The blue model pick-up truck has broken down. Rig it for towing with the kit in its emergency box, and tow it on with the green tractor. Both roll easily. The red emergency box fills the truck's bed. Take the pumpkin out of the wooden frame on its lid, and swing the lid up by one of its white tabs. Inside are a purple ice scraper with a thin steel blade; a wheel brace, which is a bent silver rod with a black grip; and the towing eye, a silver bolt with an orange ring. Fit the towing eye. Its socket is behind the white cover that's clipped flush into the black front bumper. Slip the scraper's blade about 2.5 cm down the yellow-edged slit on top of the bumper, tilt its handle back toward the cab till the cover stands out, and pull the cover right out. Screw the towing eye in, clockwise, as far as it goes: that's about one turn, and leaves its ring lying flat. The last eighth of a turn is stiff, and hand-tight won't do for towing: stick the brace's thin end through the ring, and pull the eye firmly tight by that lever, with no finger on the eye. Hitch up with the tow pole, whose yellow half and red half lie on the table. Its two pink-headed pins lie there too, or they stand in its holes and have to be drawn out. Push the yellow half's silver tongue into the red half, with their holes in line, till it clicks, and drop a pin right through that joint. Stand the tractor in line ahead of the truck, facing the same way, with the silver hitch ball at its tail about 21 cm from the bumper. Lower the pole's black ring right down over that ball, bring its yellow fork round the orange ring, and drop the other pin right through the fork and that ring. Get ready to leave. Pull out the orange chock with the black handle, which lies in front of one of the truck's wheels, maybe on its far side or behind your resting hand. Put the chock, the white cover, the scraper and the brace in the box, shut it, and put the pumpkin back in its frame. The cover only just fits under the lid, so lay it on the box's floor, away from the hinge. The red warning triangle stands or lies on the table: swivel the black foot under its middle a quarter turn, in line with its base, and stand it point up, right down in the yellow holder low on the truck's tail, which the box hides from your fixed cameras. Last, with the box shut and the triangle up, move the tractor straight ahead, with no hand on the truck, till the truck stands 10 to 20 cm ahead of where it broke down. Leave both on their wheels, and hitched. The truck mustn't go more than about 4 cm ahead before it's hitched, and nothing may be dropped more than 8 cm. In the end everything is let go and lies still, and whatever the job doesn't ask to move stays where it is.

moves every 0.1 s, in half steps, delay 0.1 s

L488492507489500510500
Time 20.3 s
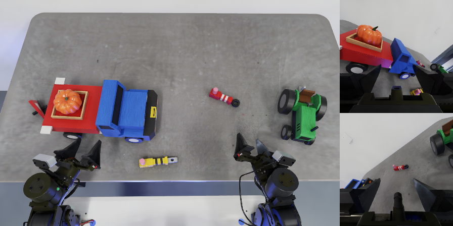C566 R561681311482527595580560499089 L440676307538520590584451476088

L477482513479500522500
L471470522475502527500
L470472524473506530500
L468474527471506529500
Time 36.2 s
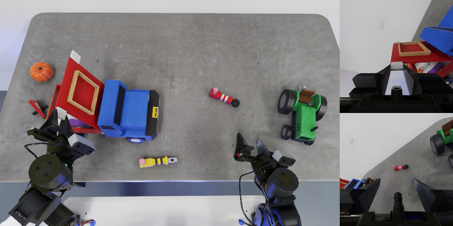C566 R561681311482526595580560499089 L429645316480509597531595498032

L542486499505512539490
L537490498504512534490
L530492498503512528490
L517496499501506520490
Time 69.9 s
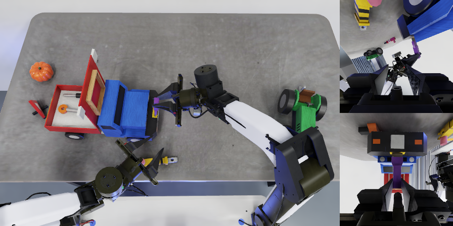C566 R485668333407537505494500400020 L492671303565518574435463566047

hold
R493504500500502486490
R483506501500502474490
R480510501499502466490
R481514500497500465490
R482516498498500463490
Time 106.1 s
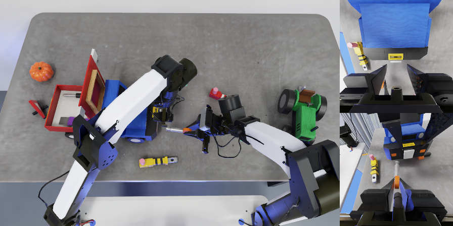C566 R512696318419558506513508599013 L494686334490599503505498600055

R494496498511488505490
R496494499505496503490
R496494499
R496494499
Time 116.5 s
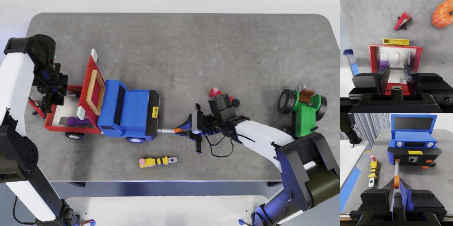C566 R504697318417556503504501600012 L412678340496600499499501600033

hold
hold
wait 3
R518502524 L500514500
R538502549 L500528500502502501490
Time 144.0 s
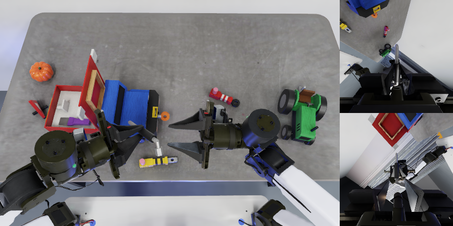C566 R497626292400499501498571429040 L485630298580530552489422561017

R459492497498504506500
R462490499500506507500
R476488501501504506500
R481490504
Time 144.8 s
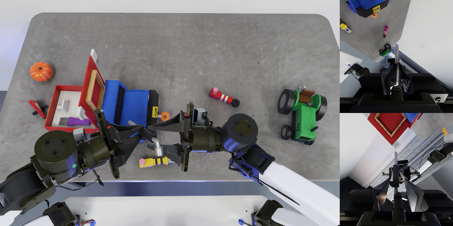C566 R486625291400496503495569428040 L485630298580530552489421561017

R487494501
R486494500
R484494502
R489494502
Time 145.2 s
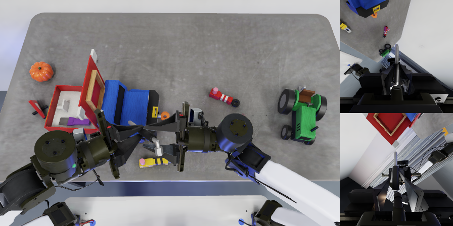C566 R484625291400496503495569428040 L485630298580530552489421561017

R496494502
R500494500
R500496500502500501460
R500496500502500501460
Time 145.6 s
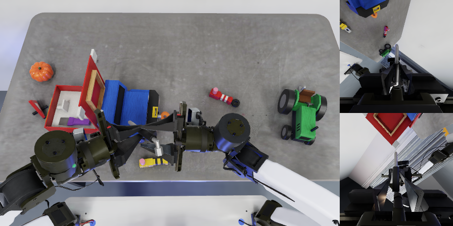C566 R483625291400496503494569428033 L485630298580530552489421561017

R500496500502500501476
R501498498502500501484
R501498498502500501485
R500498500502500501485
R500498500
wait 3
L500500500500500500520
L500500500500500500520
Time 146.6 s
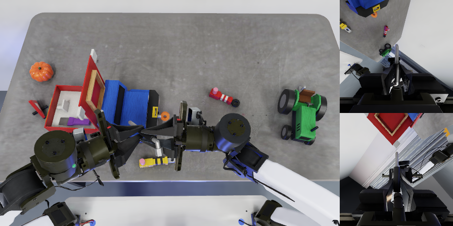C566 R483624291400495504493570428017 L485630298580530552490421561019

L500502500500500500515
hold
hold
hold
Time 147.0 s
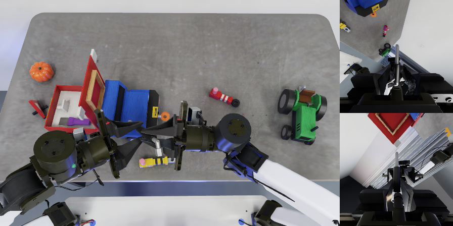C566 R483624291400494504493570429017 L485630298580529552489421560036

hold
L478496486
L457486471
L446482462499500502506
L445484459499502502506
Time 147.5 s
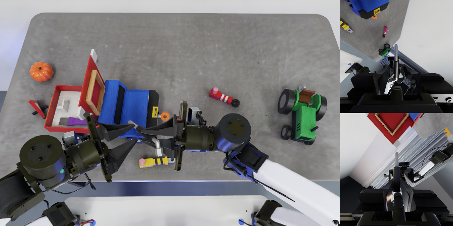C566 R483624291400494504493570429017 L480627295580528553488421560038

R522520507497506493490 L480510487495500511500
R542540516496514488490 L513534513490500522500
R553552521497520483490 L528548530489498528500
R535538516498514489490 L516532523494498520500
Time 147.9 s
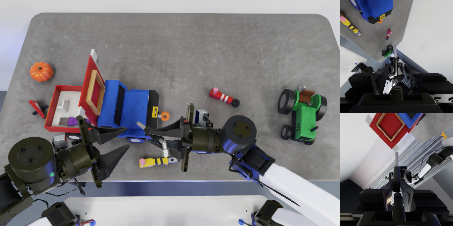C566 R488629293400500509493569428017 L478630294577537552494423564042

R534538517498516489490 L516528523495496518500
R543546521496518488490 L523532527493496522500
R553554525495522485490 L527542532491496525500
R537538517498516489490 L517530521495498518500
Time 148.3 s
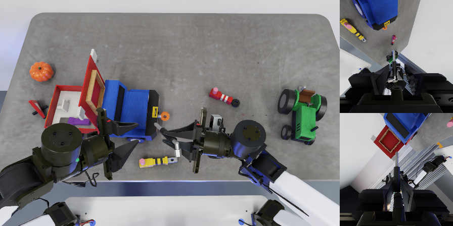C566 R496638295402508519491568427017 L482636299570550551503427568042

R532540516497516491490 L516528523495496518500
R538552518497520491490 L522532529493496522500
R545562522494526487490 L526542534490496527500
R530540517497518491490 L516530520494498520500
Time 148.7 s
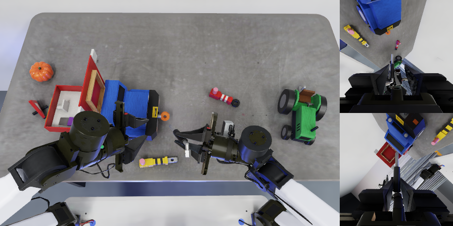C566 R503647298406516529488566426017 L487643304562561549510431572042

R520544518497518493490 L516530520494498520500
R516560520497520493490 L520534528492496523500
R515568524496524492490 L524546533491496528500
R510538518501516496490 L514534519494496520500
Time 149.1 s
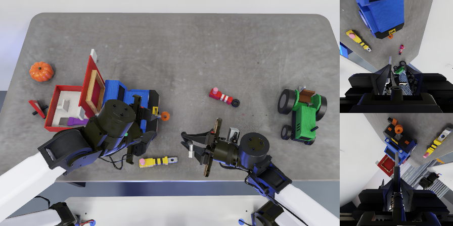C566 R507659301411523540484564425017 L492649309552571547518437576042

R489530524504510493490 L503512507499498509500
R470538531506506487490
R464548536507506483490
R477522528508504491490
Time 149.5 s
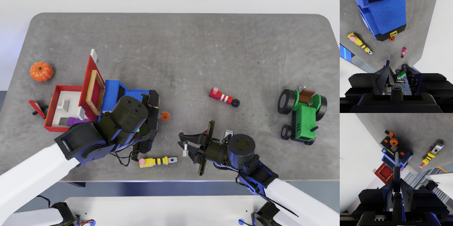C566 R504670305415531543486565425017 L493652311548575546520440577042

R466504526508502491490
R455496525506500487490
R456500524505502484490
R465506520504502486490
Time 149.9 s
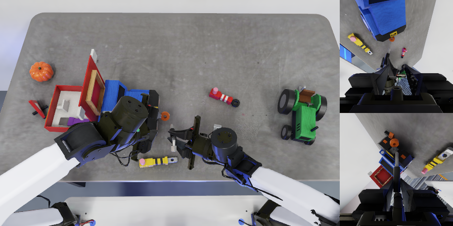C566 R497672309418536544492568427017 L493652311547575546521440577042

R475508517503502488490
R483504515503502492490
R493506514
R499508516
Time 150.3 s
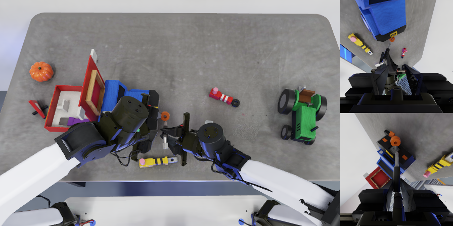C566 R492674312420541544496569428017 L493652311547575546521440577042

R501506517
R501504517
R499502516
R500504514
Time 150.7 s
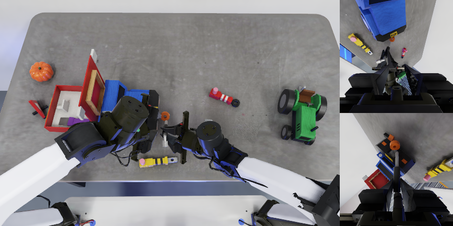C566 R492677314421542544497569428017 L493652311547575546521440577042

R500500512
R500496507
R499494504
R499494504
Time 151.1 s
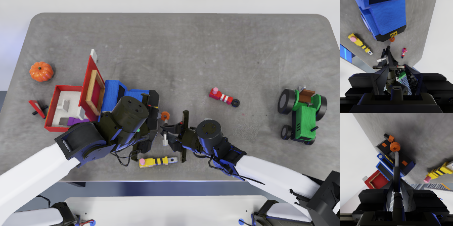C566 R492677315421542544497569428017 L493652311547575546521440577042

R499494504
R499496504
R501496503
R501498503
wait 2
R499504504503500499490
R497510508506500499490
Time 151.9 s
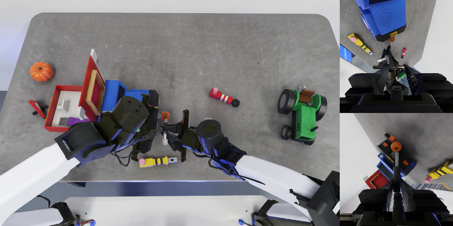C566 R492677315421541545496570429017 L493652311547575546521440577042

R497508505
R498510506504500501490
R497514505506500499490
R498512503
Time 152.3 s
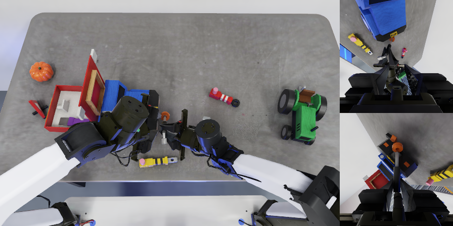C566 R491678317421540546496572431017 L493652311547575546521440577042

R502506501
hold
R501504498
R501504498
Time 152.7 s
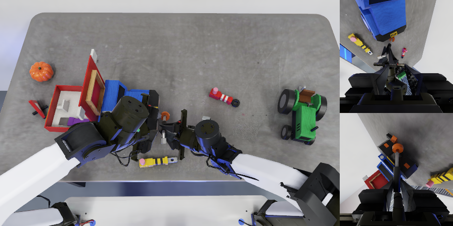C566 R491679317421539547496573432017 L493652311547575546521440577042

R501504498
R501504498
R501504498
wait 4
R500502500
R498504499499498502490
hold
hold
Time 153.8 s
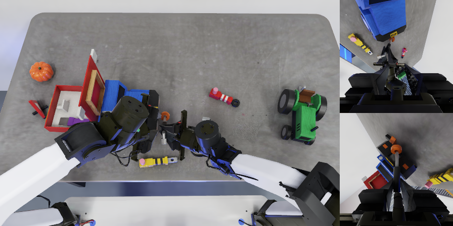C566 R491680317421540546497573432017 L493652311547575546521440577042

hold
hold
hold
R499498502
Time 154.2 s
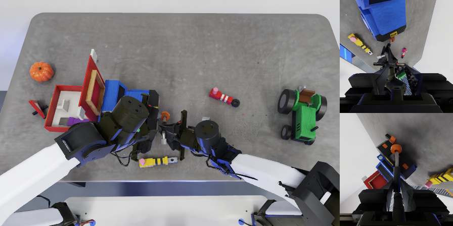C566 R491680317420539546497573432017 L493652311547575546521440577042

R501498503
hold
hold
R499504509
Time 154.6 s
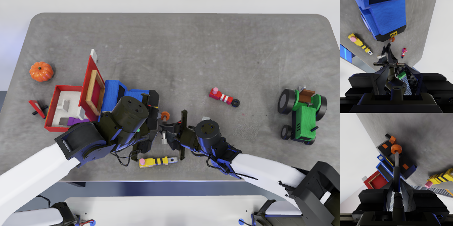C566 R491680317420539546497573432017 L493652311547575546521440577042

R499510516
R500512519
R500512514
R500510512
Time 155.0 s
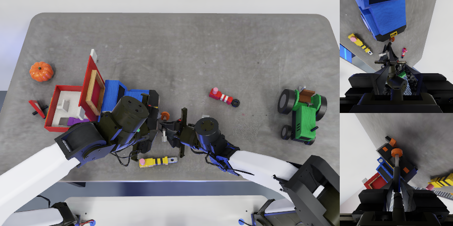C566 R491682320420539546496573431017 L493652311547575546521440577042

R500508512
R500508512
R500508512
R499506509
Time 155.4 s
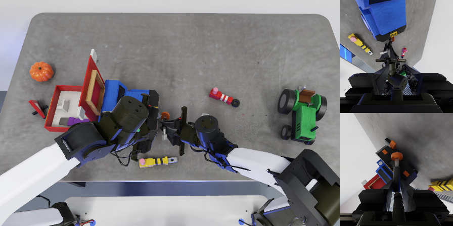C566 R491684322420539546496572431017 L493652311547575546521440577042

R499502504
hold
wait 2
R499494504488500500490
R501490510476500501490
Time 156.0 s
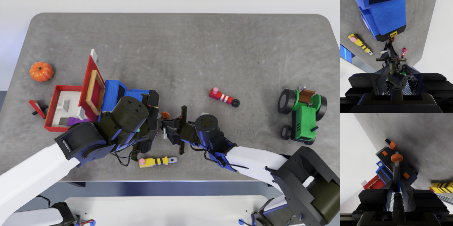C566 R491684323420540545497572431017 L493652311547575546521440577042

R501490510466498501490
R501492510465500503490
R501490510465500503490
R501490513465500503490
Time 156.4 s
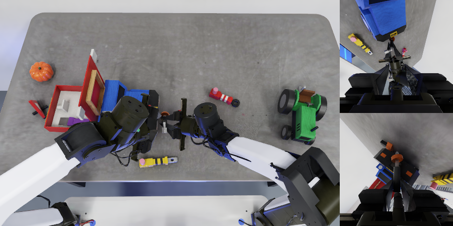C566 R491683325420547536497557418017 L493652311547575546521440577042

R500492512463500502490
R500492512463500502490
R501494513463500502490
R501494513463500502490
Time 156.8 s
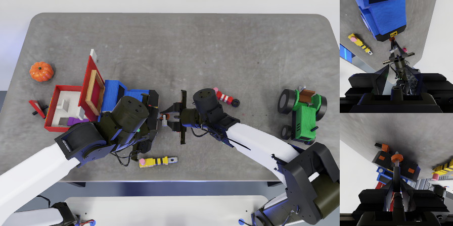C566 R491681328419553525496538407017 L493652311547575546521440577042

R501496513463502502490
R500496514463502502490
R500496514463502502490
R503498514463500502490
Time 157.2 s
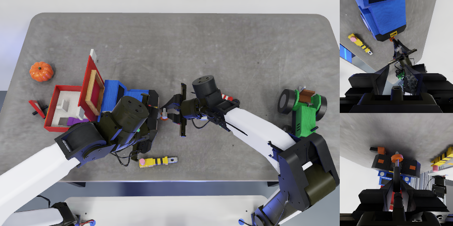C566 R491680331419557513496516401017 L493652311547575546521440577042

R505500515463502502490
R505500515463502502490
R505500515463502502490
R505502515461502501490
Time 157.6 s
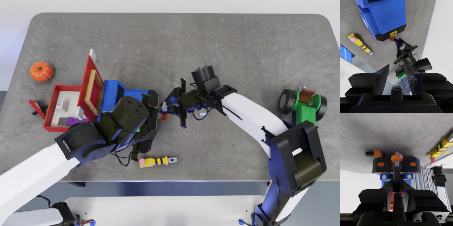C566 R491680334418557500497494400017 L493652311547575546521440577042

R505504515461502501490
R505504515464502500490
R503504514464502500490
R505506515461502501490
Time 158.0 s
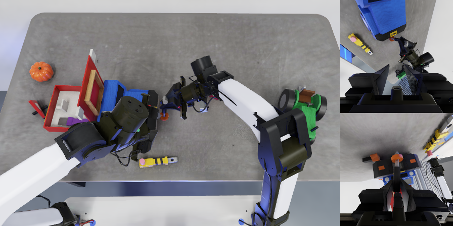C566 R491681337417555487497473404017 L493652311547575546521440577042

R506504509473502501490
R506502502483504501490
R506500494503504499490
R504498486516504498490
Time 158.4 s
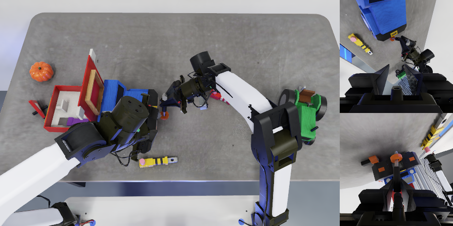C566 R491681339417552482498464407017 L493652311547575546521440577042

R503498485522504495490
R503498485525504495490
R500500488519502496490
R498500489518502498490
